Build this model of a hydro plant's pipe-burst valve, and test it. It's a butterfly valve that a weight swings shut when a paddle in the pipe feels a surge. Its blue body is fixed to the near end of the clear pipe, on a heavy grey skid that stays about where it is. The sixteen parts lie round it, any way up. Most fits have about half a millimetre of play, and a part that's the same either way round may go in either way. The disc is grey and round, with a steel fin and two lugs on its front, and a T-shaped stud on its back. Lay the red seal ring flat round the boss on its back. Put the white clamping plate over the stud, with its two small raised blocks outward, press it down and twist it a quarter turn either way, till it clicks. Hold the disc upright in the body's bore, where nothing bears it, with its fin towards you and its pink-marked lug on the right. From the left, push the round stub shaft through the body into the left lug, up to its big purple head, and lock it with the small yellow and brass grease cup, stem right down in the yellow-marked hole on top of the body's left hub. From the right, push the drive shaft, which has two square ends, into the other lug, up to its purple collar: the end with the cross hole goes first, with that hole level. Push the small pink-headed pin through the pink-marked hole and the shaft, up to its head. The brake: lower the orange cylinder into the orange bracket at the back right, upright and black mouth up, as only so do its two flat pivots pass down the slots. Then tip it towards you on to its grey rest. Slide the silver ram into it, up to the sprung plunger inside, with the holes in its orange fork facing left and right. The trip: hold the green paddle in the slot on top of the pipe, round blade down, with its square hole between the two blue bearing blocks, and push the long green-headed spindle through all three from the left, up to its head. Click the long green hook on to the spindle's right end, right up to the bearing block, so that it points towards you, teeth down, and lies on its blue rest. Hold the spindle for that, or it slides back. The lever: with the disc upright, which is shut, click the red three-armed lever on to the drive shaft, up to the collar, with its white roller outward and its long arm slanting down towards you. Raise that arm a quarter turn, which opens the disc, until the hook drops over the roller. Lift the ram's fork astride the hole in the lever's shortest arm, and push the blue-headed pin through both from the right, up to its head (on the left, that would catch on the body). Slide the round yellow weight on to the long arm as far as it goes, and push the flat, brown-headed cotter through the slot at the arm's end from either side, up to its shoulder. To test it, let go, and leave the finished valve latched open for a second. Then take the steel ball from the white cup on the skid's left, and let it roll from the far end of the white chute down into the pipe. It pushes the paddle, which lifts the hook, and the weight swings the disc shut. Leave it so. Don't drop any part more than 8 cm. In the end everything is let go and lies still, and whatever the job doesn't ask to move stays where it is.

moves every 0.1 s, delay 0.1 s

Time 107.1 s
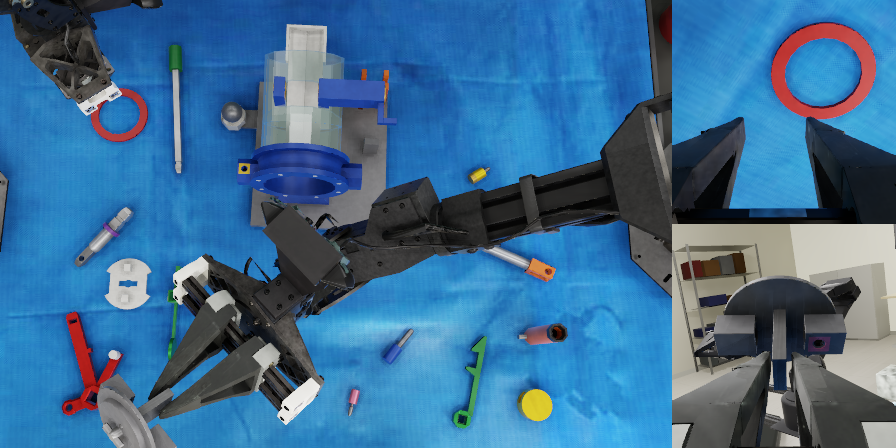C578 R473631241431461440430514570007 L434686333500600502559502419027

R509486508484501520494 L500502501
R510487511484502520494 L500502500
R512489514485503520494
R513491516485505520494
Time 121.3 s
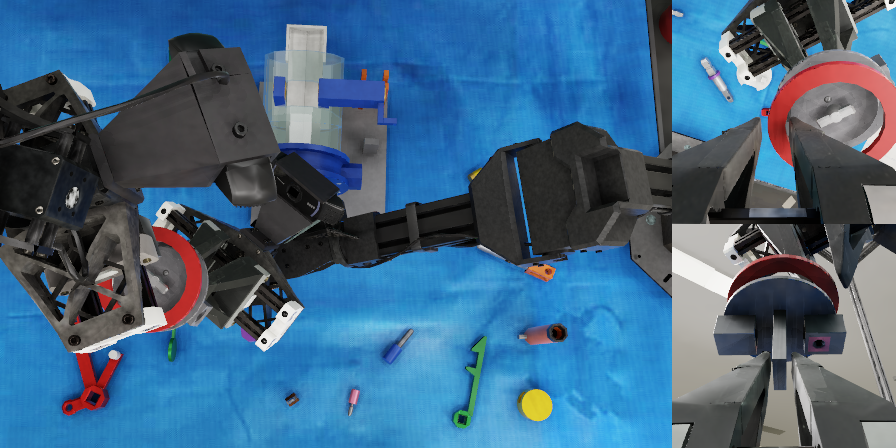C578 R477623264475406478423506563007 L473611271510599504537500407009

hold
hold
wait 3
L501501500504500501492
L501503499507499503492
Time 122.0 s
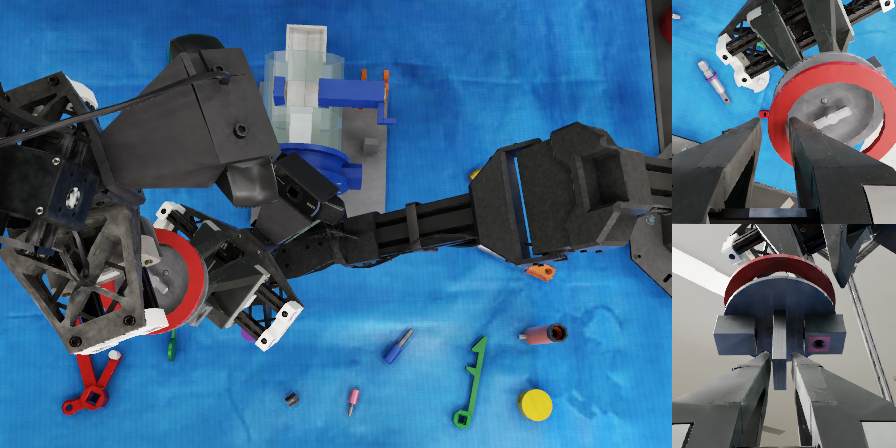C578 R477623264475406478423506563007 L473611271511599504537500407009

L502504498509499503492
L503505497509499503492
L503505499506499502492
L503505500503499502492
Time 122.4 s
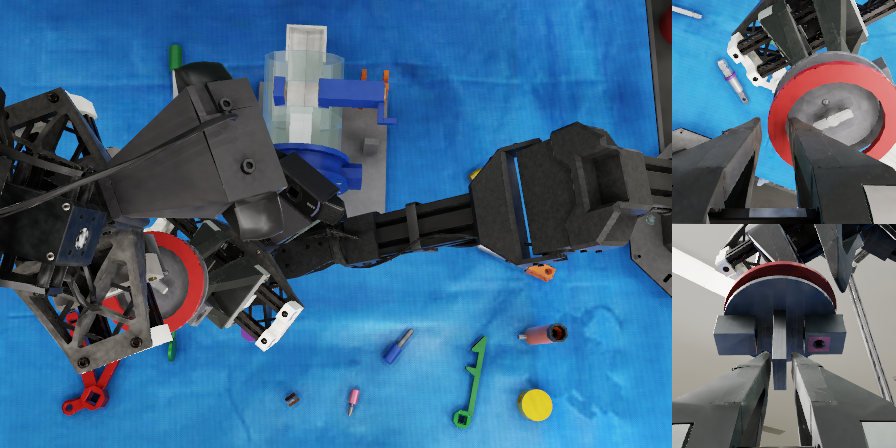C578 R477623264475406478423506563007 L473612270508599513536509407009

L502504502
L502504503500499500492
L502504504499499500492
L501504504498499500492
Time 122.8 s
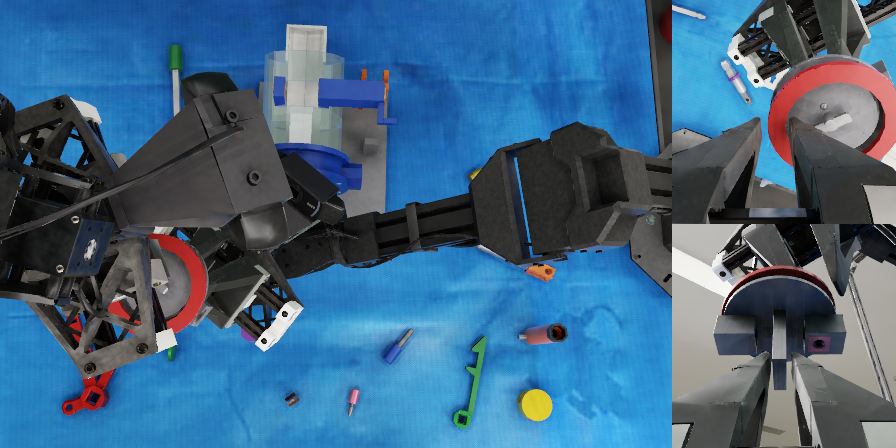C578 R477623264475406478423506563007 L473613270507599514536510407009

L500501505
L499501504
L500501503
L500501503
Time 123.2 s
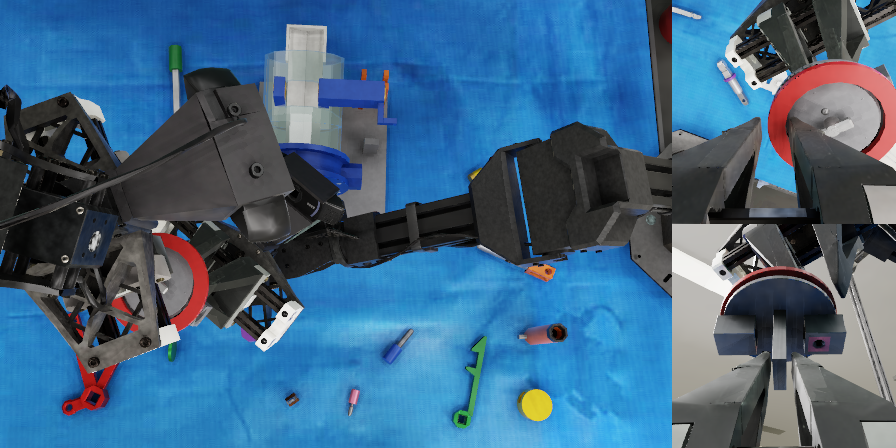C578 R477623264475406478423506563007 L473614271507599512536509407009

L500501503
L500501503
L500501503
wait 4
L500500500500500500514
L500500500500500500507
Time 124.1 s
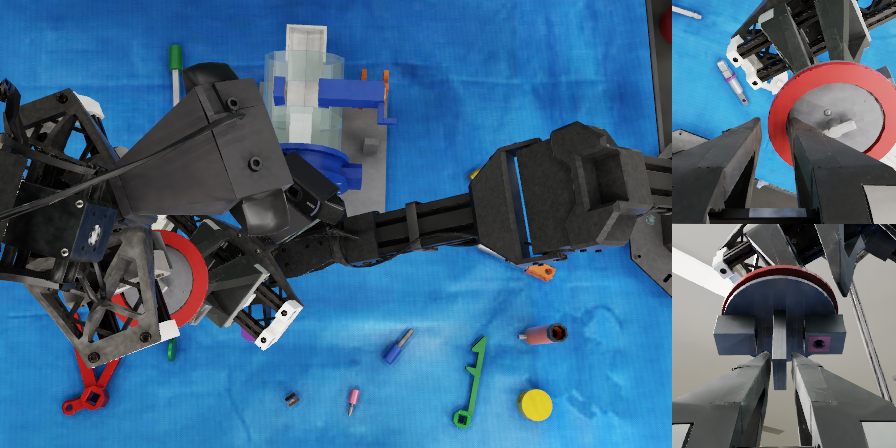C578 R477623264475406478423506563007 L473614271507599512537509407010

hold
hold
hold
hold
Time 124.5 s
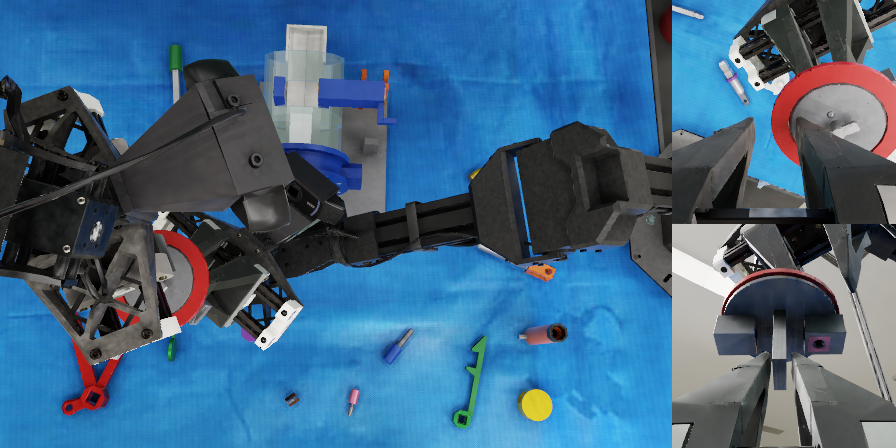C578 R477623264475406478423506563007 L473614272507599512537509408016

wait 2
L499492498
L498484497
L500486497
L501494497
L502499498
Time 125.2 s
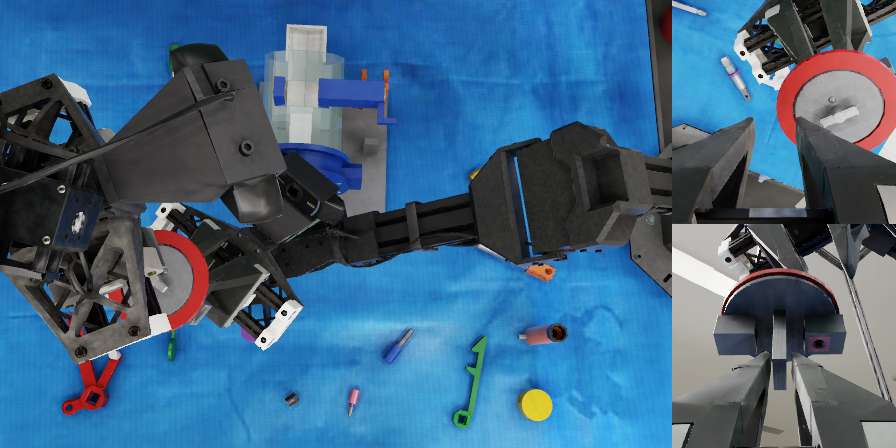C578 R477623264475406478423506563007 L473610272507599512538509408016

L501499497
L502499497
L502500498
L501500498
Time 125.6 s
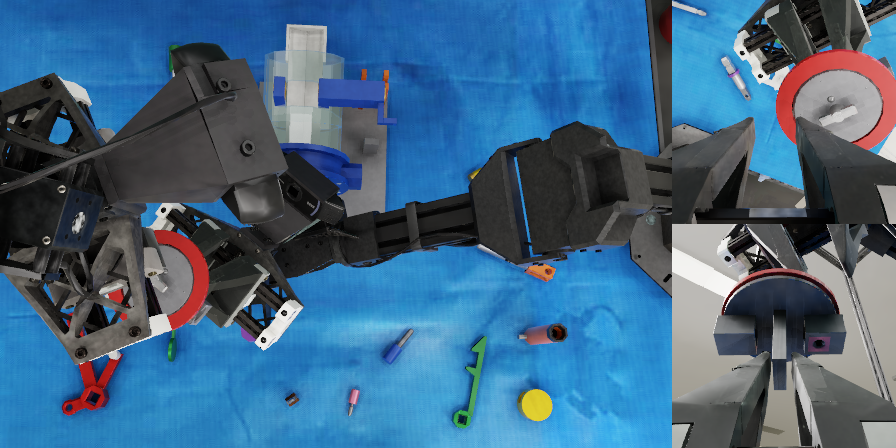C578 R477623264475406478423506563007 L473610272507599512537509408016

hold
hold
hold
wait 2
L490498494503502499540
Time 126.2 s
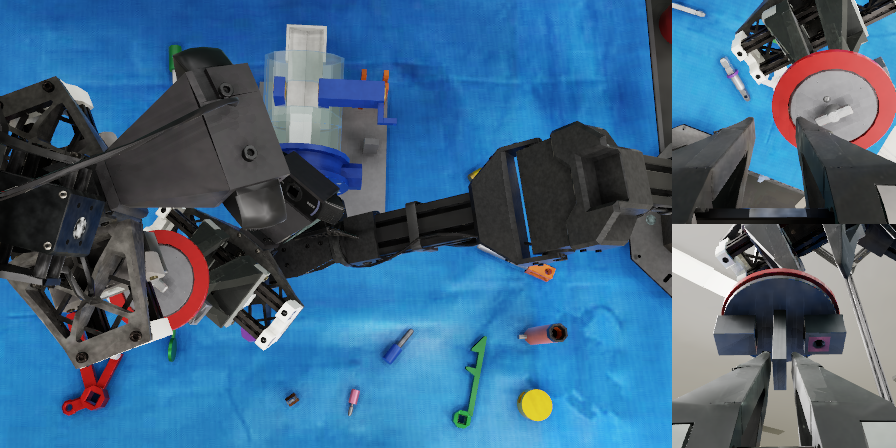C578 R477623264475406478423506563007 L473610271507599512537509408016

L481495489506505498540
L468499487508506498528
L461506490507505497509
L461510494507504497500
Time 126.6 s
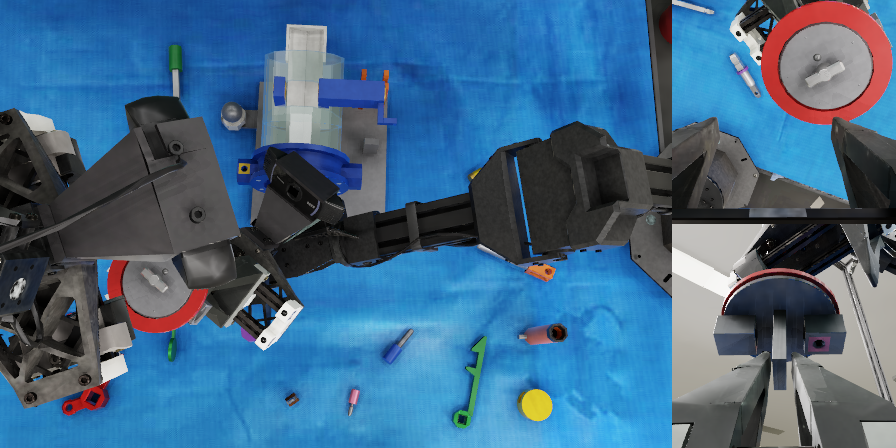C578 R477623264475406478423506563007 L466610267510598519531515406055

L463516499506505496500
L464521502506505495500
L466523504505505495500
L470528505504505495500
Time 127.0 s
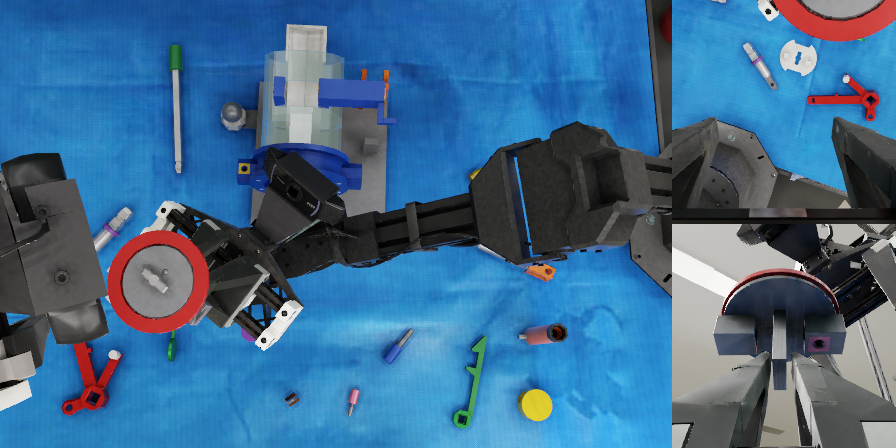C578 R477623264475406478423506563007 L453615266516596525526520406056

L473532507504506494500
L475533508504506494500
L480536507502505493500
L484540507501505493500
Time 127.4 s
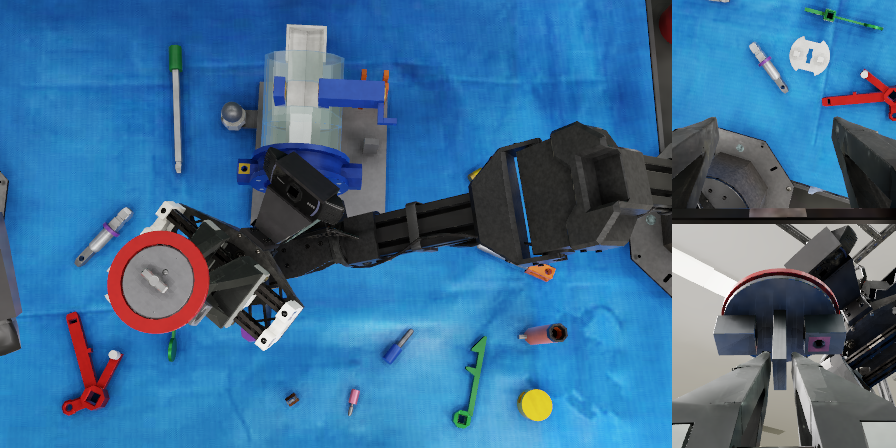C578 R477623264475406478423506563007 L444625267525593526520522405056

L486540507500505494500
L489542506499505494500
L491544505498505494500
L493544504497505494500
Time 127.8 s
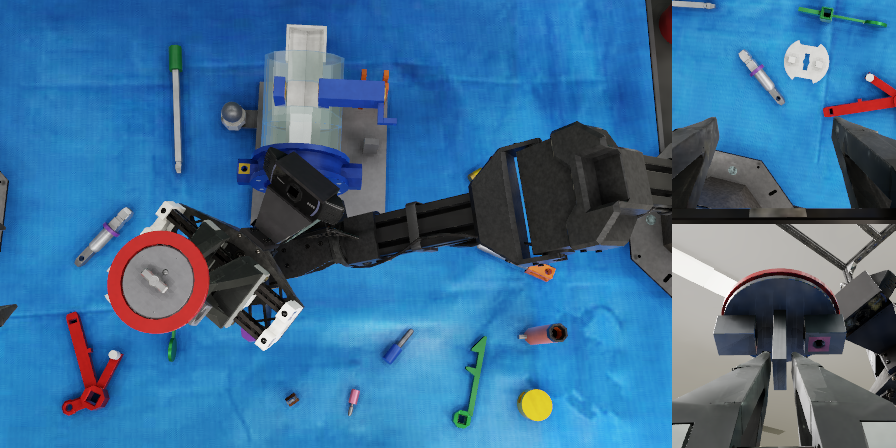C578 R477623264475406478423506563007 L440636269534591524516519403056

L496544504497505494500
L498545503496504495500
L499545503496504495500
L501545504496503495500
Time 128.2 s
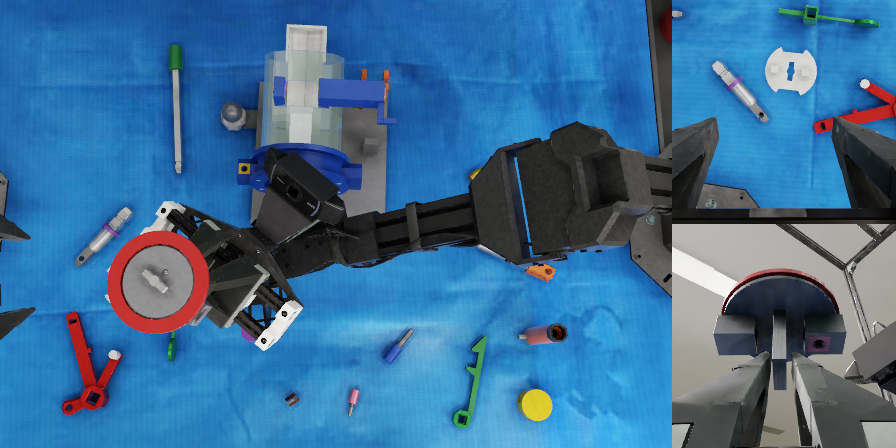C578 R477623264475406478423506563007 L438652269544589515511511401056

L503546506497502496500
L504545507497502496500
L504545509498502498500
L502543508498503499500
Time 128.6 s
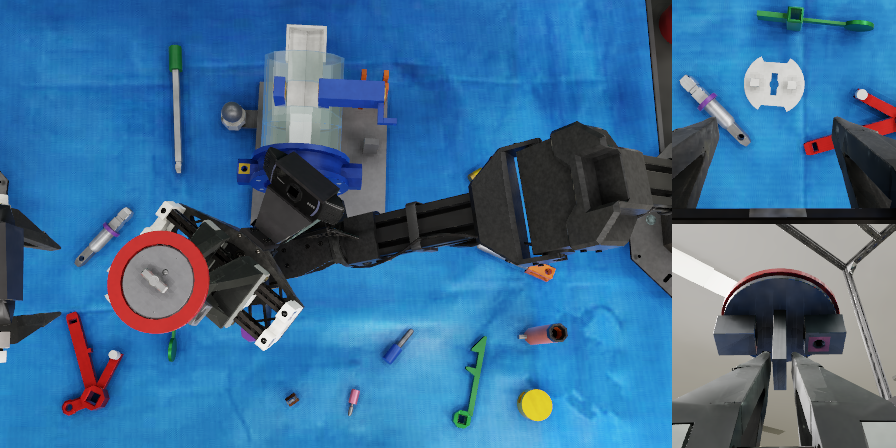C578 R477623264475406478423506563007 L439666270550586507507505400056

L501539509
L500533508499501500500
L498528508499501501500
L496523507500501502500
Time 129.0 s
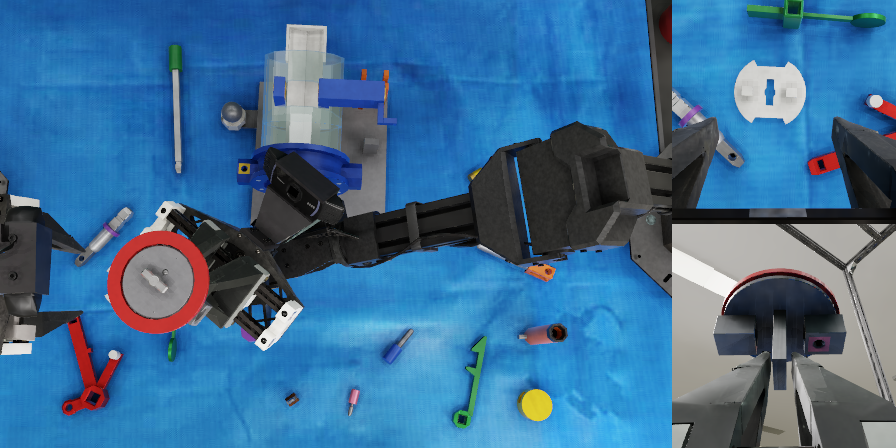C578 R477623264475406478423506563007 L441677271552585503504501400056

L495521508500501503500
L495518507500501503500
L495516507
L495515507
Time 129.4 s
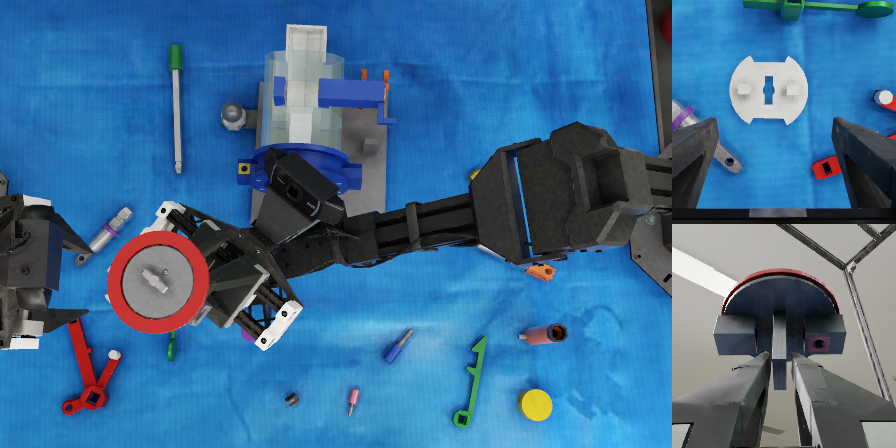C578 R477623264475406478423506563007 L440682272552585500501499400056

L495515507501500503500
L495515507501500503500
L495513507
L495510506
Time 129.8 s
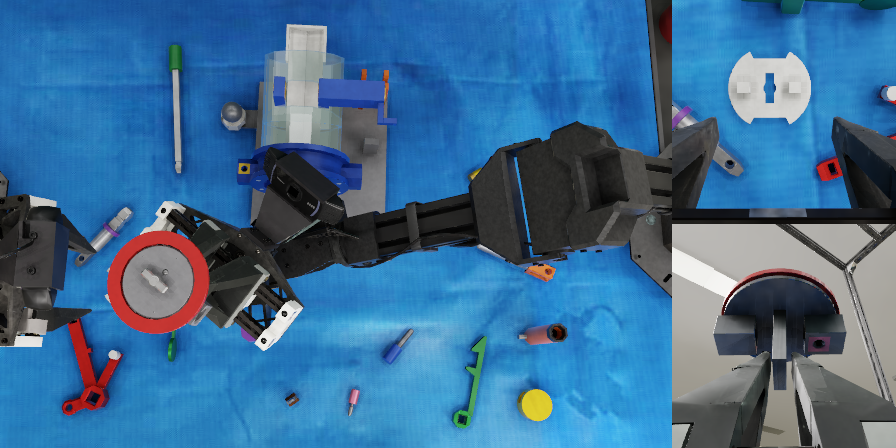C578 R477623264475406478423506563007 L440685272552586499500499400056

L495508506
L495508506
L495508506501499503500
L495507506
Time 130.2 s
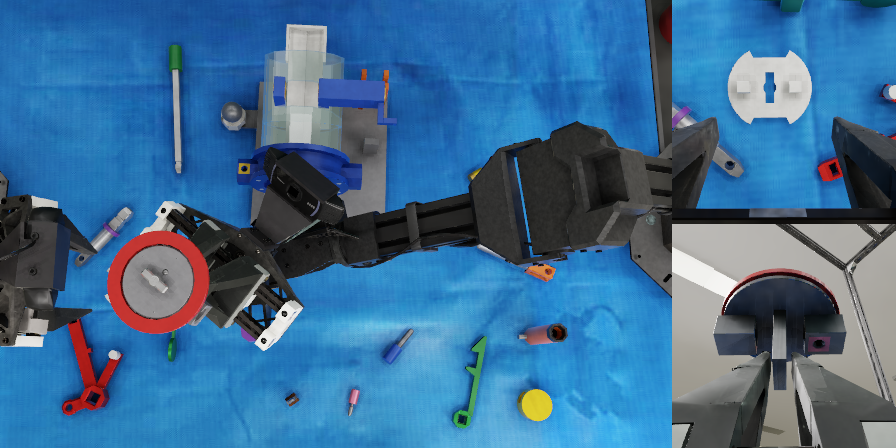C578 R477623264475406478423506563007 L440686272551586499499499400056

L497505504
L498503503
L499501501
hold
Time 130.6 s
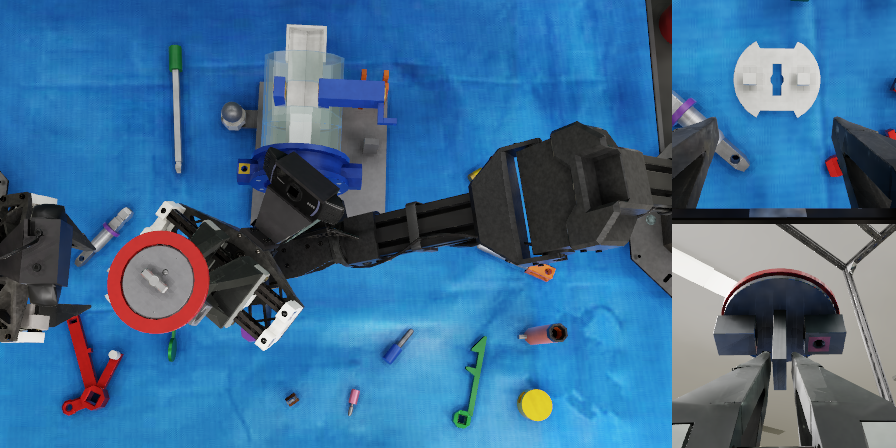C578 R477623264475406478423506563007 L439687273550587500501500400056

hold
hold
hold
hold
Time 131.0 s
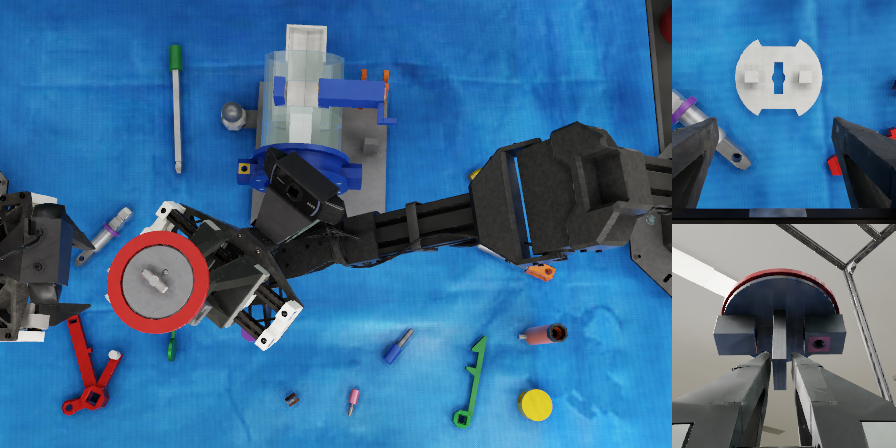C578 R477623264475406478423506563007 L439687273549587500501500400056

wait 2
L505510499
L509518499
L507517499
L506516500
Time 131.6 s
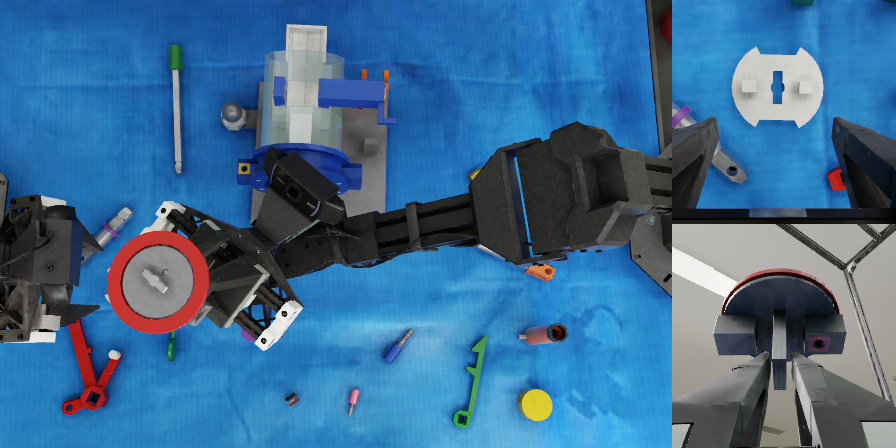C578 R477623264475406478423506563007 L441690273550587500502499400056

L506515500
L505514500
L504509500
L503507500
